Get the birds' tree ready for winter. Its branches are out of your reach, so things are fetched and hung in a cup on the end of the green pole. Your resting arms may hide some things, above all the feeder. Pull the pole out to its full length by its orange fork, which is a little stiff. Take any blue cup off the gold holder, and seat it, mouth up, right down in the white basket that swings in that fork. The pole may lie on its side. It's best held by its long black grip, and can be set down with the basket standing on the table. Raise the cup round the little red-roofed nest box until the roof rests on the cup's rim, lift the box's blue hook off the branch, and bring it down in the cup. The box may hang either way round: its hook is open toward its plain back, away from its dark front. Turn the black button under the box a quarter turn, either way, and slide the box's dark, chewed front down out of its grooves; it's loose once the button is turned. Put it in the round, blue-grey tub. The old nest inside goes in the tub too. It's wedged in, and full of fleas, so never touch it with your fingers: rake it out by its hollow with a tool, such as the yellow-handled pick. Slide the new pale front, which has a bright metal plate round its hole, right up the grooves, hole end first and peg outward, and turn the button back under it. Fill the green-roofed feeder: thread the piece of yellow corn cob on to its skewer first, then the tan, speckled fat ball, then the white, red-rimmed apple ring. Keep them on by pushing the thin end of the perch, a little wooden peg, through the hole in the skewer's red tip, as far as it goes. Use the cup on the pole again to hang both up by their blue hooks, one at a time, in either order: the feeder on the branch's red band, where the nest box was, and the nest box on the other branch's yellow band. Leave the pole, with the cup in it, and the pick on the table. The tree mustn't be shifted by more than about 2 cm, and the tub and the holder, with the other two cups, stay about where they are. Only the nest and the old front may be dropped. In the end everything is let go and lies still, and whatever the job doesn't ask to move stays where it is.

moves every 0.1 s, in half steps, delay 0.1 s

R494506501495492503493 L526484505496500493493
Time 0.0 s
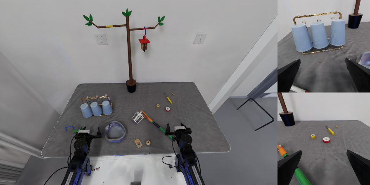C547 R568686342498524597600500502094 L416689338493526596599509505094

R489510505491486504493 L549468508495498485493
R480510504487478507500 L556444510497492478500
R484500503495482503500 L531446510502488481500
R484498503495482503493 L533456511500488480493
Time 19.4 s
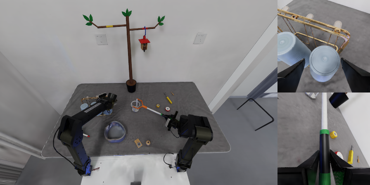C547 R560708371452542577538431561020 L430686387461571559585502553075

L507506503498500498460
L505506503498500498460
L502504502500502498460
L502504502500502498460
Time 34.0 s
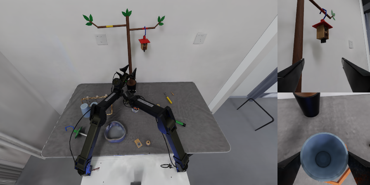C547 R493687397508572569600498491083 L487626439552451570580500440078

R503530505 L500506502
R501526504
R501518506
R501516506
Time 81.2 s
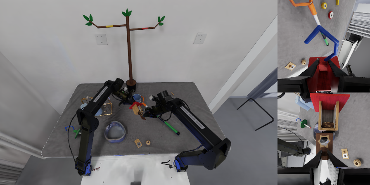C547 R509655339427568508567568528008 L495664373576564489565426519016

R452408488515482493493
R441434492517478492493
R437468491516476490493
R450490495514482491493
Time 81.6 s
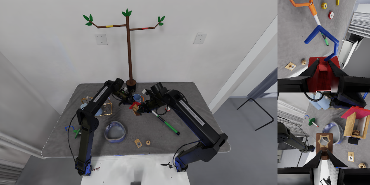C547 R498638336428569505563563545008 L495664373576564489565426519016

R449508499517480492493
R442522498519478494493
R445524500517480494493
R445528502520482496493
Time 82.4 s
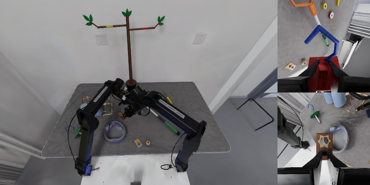C547 R477647334432574499551548572008 L495664373576564489565426519016

R451562502518484496493
R468542505512490499493
R475546506510492500493
R473556506510492500493
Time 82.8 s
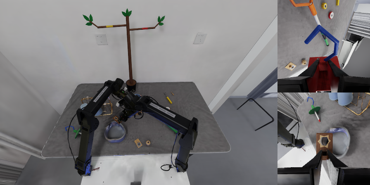C547 R470657334434575498545541579008 L495664373576564489565426519016

R466570503512490497493
R476548503508494498493
R480548504508494500493
R479558505509494502492
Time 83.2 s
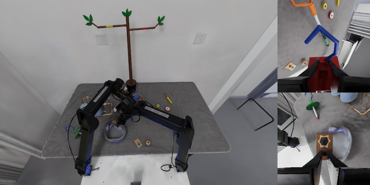C547 R465668333435576497541537583008 L495664373576564489565426519016

R474576502510492500492
R480550502508494498492
R480548504506494501492
R483554506506496501492
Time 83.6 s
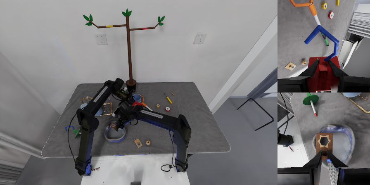C547 R462679333436577497537534587008 L495664373576564489565426519016

R484564501506496499492
R488546501
R490534502
R495532505
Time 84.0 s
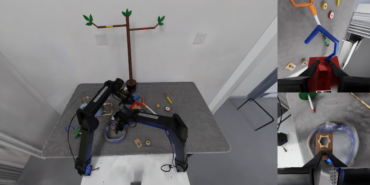C547 R460688333437577497535532588008 L495664373576564489565426519016

R497532503
R497526503
R497522503
R498520502
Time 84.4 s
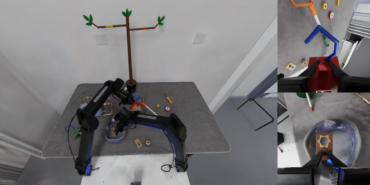C547 R459693333436577497534532588008 L495664373576564489565426519016

R500520502
R498520502
R498520502
R498514502
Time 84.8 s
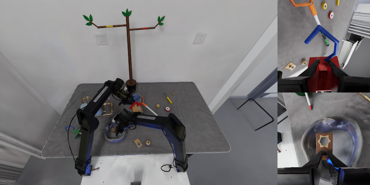C547 R459696333436577497534532588008 L495664373576564489565426519016

R500508502
R500504502
R500506502
R500504502
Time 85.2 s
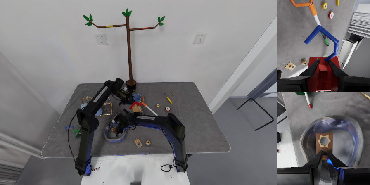C547 R459697333436577497534532588008 L495664373576564489565426519016

R500504502
R500504502
hold
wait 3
R500500500500498500522 L485510526517498502490
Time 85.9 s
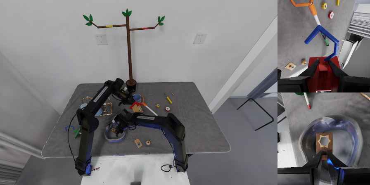C547 R459697333436577498535531588008 L495664373576564489565426519016

R500500500500498500522 L468520550532496505490
R500500500500500500517 L474514542528496506490
R500468500 L469512548530496506490
R500438500 L466516552536496506490
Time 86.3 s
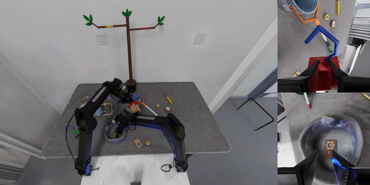C547 R459697333437577498535531589028 L490667379574567500567426510016

R502446500 L476512540528496504490
R523456503504502501500 L469508535530498506490
R546462506505504497500 L464506530537500508490
R537466508506502499500 L472504522530500508490
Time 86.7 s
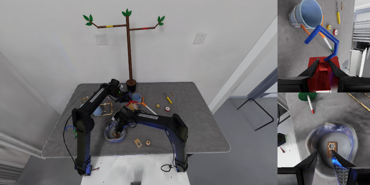C547 R461688334436577499535530589028 L485671385571569513570428498016

R546480514510504500500 L474498510528500506490
R565496516512506497500 L471498496526504507490
R577490522516506499500 L465496491528504508490
R547488520513504501500 L477494499522502505490
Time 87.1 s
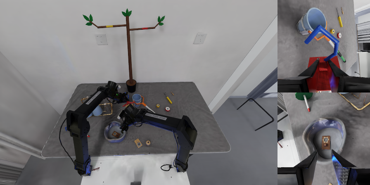C547 R472684336436577505538525589028 L479672385568570523573433486016

R545492517513504501500 L476494485522504507490
R557494518513504501500 L468494468525508511490
R573488527515508501500 L462490457527508512490
R545488521513504501500 L475488479522506507490
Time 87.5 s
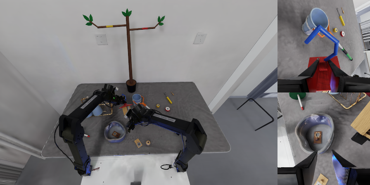C547 R482683339436576513541519589028 L474672380565570529576440475016

R542494524511504502500 L475488471520506508490
R553498529511506502500 L467490454521508510490
R567496536513510501500 L460486437523510513490
R542492524511506502500 L473486461518508508490
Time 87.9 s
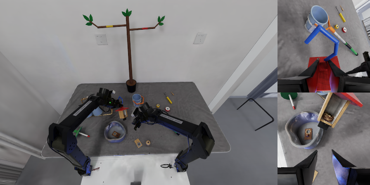C547 R493683345437575522546513588028 L468670371563570534578448465016

R539494528509506504505 L475490460519508510490
R547498539509508504505 L468494450521508512490
R560500548509510504500 L464488438526510515490
R535498529507504503500 L476488464519506510490
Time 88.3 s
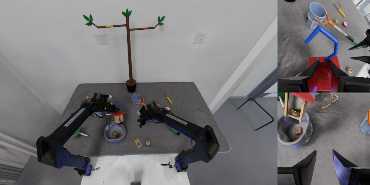C547 R502683351438573529551509586032 L463669361560570539578458455016

R532500532507504505500 L479494468519504510490
R540502540507508505500 L473500461521504512490
R553504556509512504500 L469496453525506513490
R532500534507506505500 L480492476518504508490
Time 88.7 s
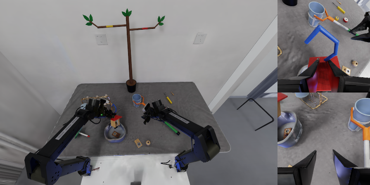C547 R511684359439571536556506583032 L458668352557569545579469447016

R528502535505506505500 L484498485518502508490
R533504546505508505500 L484504483523502511490
R546508560505512505500 L481504480527502512490
R527500539505506505500 L488498492522500507490
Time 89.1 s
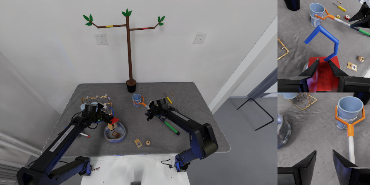C547 R518686367441569542562505579032 L454669348554567551580481443016

R525498540506506507500 L491498496522500507490
R532500550506508507500 L491502496527500510490
R545506564507514505500 L489504494529500512490
R525500542507508505500 L492498500522498507490
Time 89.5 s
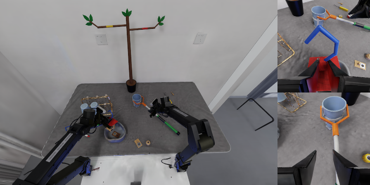C547 R525688376442567547567506574032 L452671345550563559580493440016

R525500540505506505500 L497492505513498501490
R535502548505508505500 L499490506506500499490
R550508559505514503500 L499492504
R531502538505508503500 L502492502
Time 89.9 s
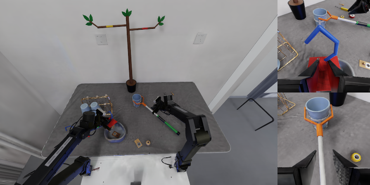C547 R532691385445565553572505569032 L452672345548561563580499440016

R529502537503508503500 L502492502
R538506545503510503500 L502492502
R553512554502514502500 L500494502
R534506535502510502500 L500496502
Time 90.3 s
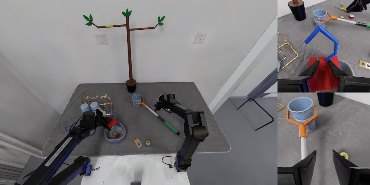C547 R540693393448564557577505564032 L452671345549560563580499439016

R534504532502508502505
R545508539502512500505
R559516546502516500500
R539510530502510500500
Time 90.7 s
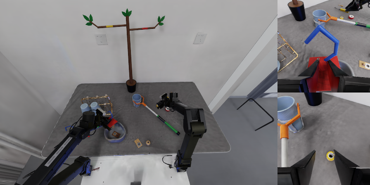C547 R548696400453564561581504558036 L452671345549560563579499439016

R541510528500510498500
R552512534498512498500
R567522536497516497500
R545518521497512497500
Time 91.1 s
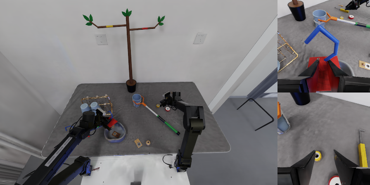C547 R557699406458564565586503552037 L452671345549560563579499439016

R543516519497510497500
R553516525497512495500
R565522527495514495500
R547518516495512495500
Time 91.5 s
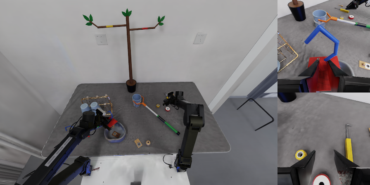C547 R567702411466566566590502544037 L452671345549560563579499439016

R536514513495508497500
R532512514497506497500
R532514514497506497500
R529512510497508497500
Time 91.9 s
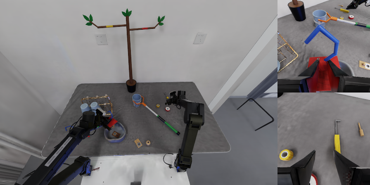C547 R574705414471569567592501539037 L452671345549560563579499439016

R523508509498506498500
R518506506
R518506506498504498500
R515506505
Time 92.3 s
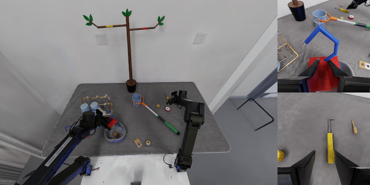C547 R578707416474569567593500536037 L452671345549560563579499439016

R513506505498504498500
R515508505
R511506504
R504502501
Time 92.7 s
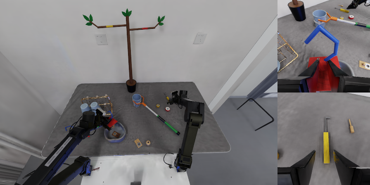C547 R581708417476570567594499534037 L452671345549560563579499439016

hold
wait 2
R497512513
R493522522
R493526524
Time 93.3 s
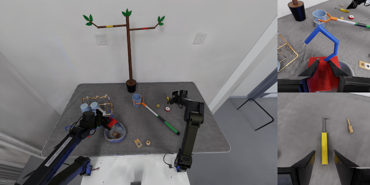C547 R581709418476570567594499534037 L452671345549560563579499439016

R493514516
R497508515
R498508517
R498512517500500500500
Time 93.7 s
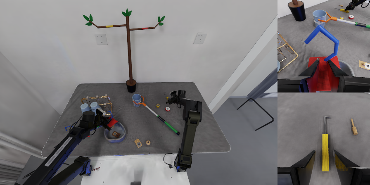C547 R580712421476571566594499535037 L452671345549560563579499439016

R497512513
R496510511
R494512511
R496510511
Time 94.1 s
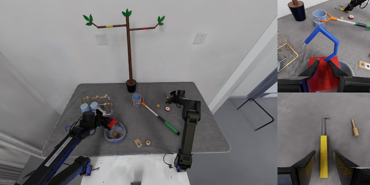C547 R580714423476571566594499535037 L452671345549560563579499439016

R497506507500500502463
R499502504500500502463
R498500502500500502476
R498500502500500502487
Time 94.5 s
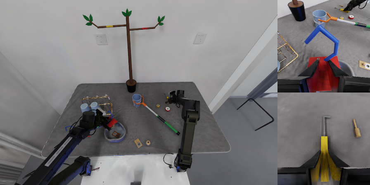C547 R579716424476571566594499535013 L452671345549560563579499439016

R498500502500500502487
R496500501500500502487
hold
hold
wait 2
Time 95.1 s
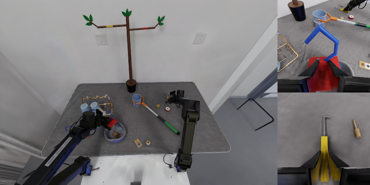C547 R579715425476571566594499535013 L452671345549560563579499439016

R497470497
R494442493500500502490
R478432474501500512490
R463440461501500522490
R454460451498500527490
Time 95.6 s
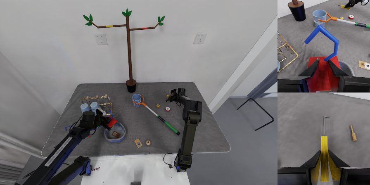C547 R577706422473569567594503535013 L452671345549560563579499439016

R452464451498500527490
R452458451500500529490
R453456453500500529490
R450460451498500529490
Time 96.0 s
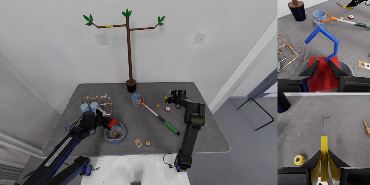C547 R569700412461565566592520534013 L452671345549560563579499439016

R450462450496498529490
R450464451498498527490
R452466451496498528490
R450468450494496528490
